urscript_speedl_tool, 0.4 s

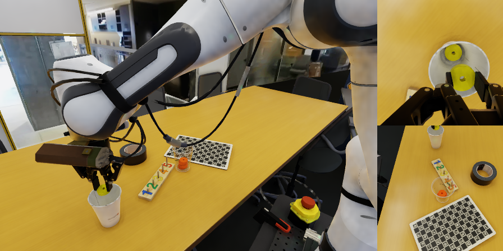R -231 390 409, 0 100 0, -99 0 11, 35. Camera 527, 1 43 90, 100 -2 0

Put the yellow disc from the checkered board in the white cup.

speedl(in_tool([0.000, 0.000, 0.040, 0.00, 0.00, 0.00]), a=5)
rq_move(198)
